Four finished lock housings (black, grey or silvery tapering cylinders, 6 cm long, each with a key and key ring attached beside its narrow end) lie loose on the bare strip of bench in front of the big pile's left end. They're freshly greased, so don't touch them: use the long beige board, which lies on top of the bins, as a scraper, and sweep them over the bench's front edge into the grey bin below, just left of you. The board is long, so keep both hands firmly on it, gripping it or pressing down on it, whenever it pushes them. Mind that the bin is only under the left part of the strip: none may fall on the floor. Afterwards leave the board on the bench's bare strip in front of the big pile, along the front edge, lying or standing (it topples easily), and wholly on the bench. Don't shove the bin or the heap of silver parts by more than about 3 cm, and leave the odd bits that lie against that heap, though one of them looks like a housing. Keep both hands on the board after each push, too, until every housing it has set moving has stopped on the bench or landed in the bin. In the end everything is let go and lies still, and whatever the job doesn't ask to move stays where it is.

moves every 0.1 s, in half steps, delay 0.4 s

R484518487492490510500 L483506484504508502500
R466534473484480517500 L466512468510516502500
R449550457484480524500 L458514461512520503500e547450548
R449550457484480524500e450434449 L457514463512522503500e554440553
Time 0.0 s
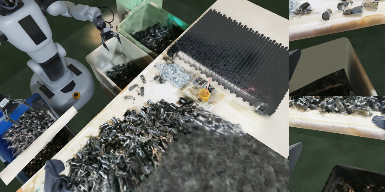C563 R345746349585526455454495411099e223759441 L455752473555526420418498443099e348761581

R452548458482480523500e458438450 L456516464512522503500
R450552458483480525500 L457516463512520503500
R452548458484480524500 L456514460512520503500e564444533
R452546458482480523500 L456512460510520502500e572430535
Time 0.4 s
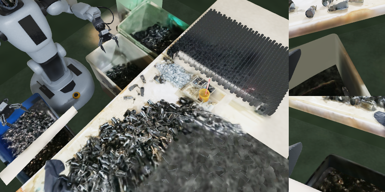C563 R339753345588532464469481407099e217751434 L449754468546532417412500452099e354756586

R452548460482478523500 L456516464512520503500
R452546460483478521500 L456516464512520503500
R450544458483480521500 L457512463510520502500e579438509
R450546458484480524500 L455514462512520503500e589422509
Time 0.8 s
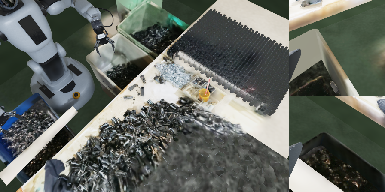C563 R328764337586543474492462408099e210740423 L440756459531540414406503467099e368745592

R453546461484480524500 L458520465513520501500
R453546461482478523500 L461518464512520503500
R453548463483478521500 L463514465512520503500e593412480
R453546461484480522500 L464514466513520501500e598390474
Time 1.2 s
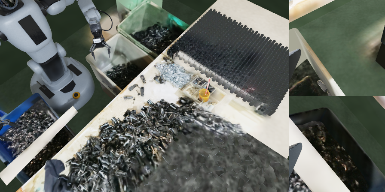C563 R318772330583552481511452413099e209734415 L433758452519547414402503480099e381734594

R453546463484480524500 L462518467512520503500
R455544462482478523500 L462516467512518503500
R458540465483480519500 L469516470511516500500
R465534470487484516500 L473516476511516500500
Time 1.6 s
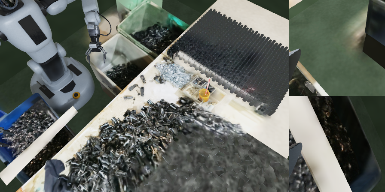C563 R308781323577563487533444424099e210728406 L424761444506554416400502495099e400717591

R471528477490488513500 L479516483510512502500
R485514485494494508500 L491506490504506500500e519472471
R488512488495494507500 L491504490503504499500
R488512488495492507500 L489506489504506502500
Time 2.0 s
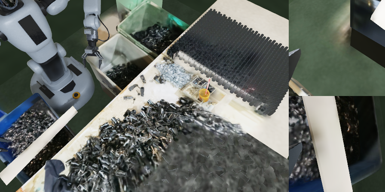C563 R298791314567573490554442440099e212722398 L416764437493561421400500509099e418690579

R486514488495494507500 L489504489504506502500
R488512488496494505500 L495504491502504501500
R490510492496494505500 L493502491502504501500
R489508489496496505500 L493502491502504501500
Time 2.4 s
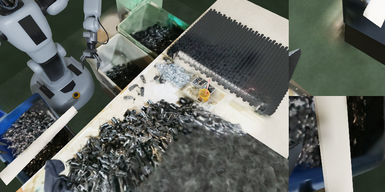C563 R295793312564576490560442445099e213720395 L413765434489563423401500514099e422681571

R490508492496496505500 L493502491503504499500
R490508492496496505500 L492504492502504501500
R495504496 L495502496
L501500498
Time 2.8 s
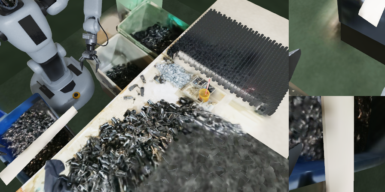C563 R292796310561578491565443449099e214719393 L412766432486565425401499517099e425677567

hold
hold
hold
hold
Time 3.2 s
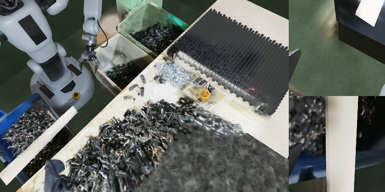C563 R291797308560580490567444452099e215717391 L411766431484565426402498519099e427675563

R514514493511498509500 L493514486508510497500
R525526487523498518500 L485530474513518495500
R526532480524498525500 L487534469514520493500
R516542483525498528500 L489538469516520494500
R492536492517498522500 L495520481509512495500
R483538493514498523500 L497518481508510497500
R498534495518500518500 L492524482510512498500
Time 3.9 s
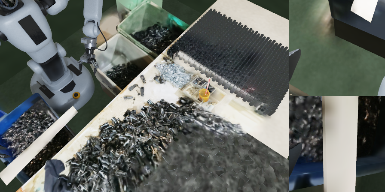C563 R297798307555584499571453447099e222706380 L408770428480570432404499528099e430670553

R514524486515496517500 L495522481509512495500
R502516490507500509500e538518481 L499514491506506496500
R497516492507500509500e520526489 L499512493505506498500
R507512494508500508500 L497512492505506498500
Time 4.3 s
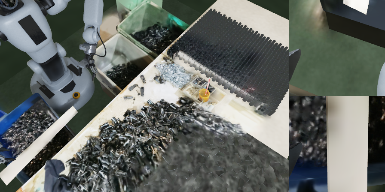C563 R299803305543589512577471443099e244685363 L406774423475576440407499538099e433666539

R515510491506500507500 L498512490505506498500
R509510493508500506500 L498512490505506498500
R505512493508500508500 L499512491505506498500
R504510491505500509500e527532492 L498512490505506498500
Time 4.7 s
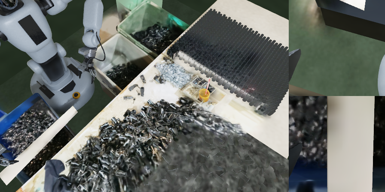C563 R300805304536591519579481442099e256687357 L405777420473579444410499543099e434664530

R505508493507500505500e515532495 L499510493
R506504496 L501504498
R502502494
hold
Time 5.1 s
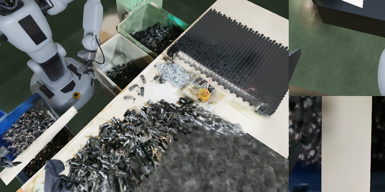C563 R302807303530592525581489442099e265691354 L404780418471581449412499548099e435664524

hold
hold
hold
hold
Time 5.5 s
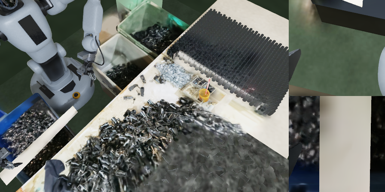C563 R303807302530592526580490441099e266694353 L404780418471581449412499548099e435664522

hold
R507522505
R514540508
R511534509
R508526506
R507526505e496518500
R507526509e493518501
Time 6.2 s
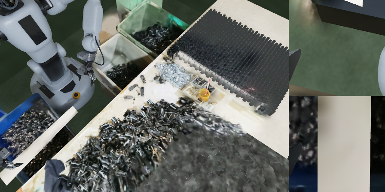C563 R304810303530592526580490441099e267695353 L404780418471582450412499548099e435664522

R507514505
R503512503
R503514503
R503516503
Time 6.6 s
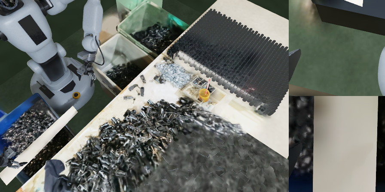C563 R306816304530592527581491442099e269699353 L404780418471582450412499548099e435664522

R503514503
R503514503
R505514504
R503510503
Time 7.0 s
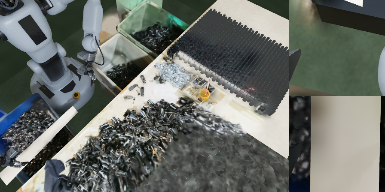C563 R307819305530591527580490441099e269701353 L404780418471582450412499548099e435664522

R500502500499500502460e490504502
R498500499497500501460e488502502
R502498501499500497460
R501500503501500498460
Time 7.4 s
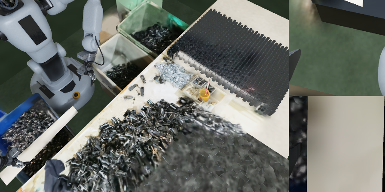C563 R308821306530591527580490441099e270702353 L404780418471582450412499548099e435664522

R501500503500500500460
R500500500500500500460
hold
hold
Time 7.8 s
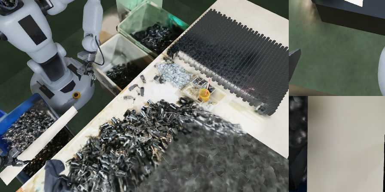C563 R308821306530592526581490442078e269702353 L404780418471582450412499548099e435664522

hold
hold
R519500523500502500490 L493512486505504493500
R536500548500504500490 L486524472507508488500
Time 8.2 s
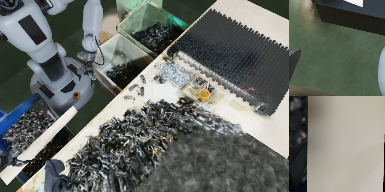C563 R308821306530592526581490442078e269702353 L404780418471582450412499548099e435663522

R538500550 L482518475506508492500
R539500557504500500490 L485520479508506492500
R540500560502504501490 L484526472508506490500
R534500553 L483520473505506493500
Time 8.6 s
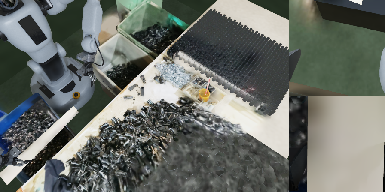C563 R310821307530592524580490440078e268701353 L403782416474584452413501549099e434663519

R537502557503500499490 L486520477506506492500
R541502558502504501490 L484524472507506488500
R534502553 L480518474506506492500
R500500500500500500490 L500500500500500500500
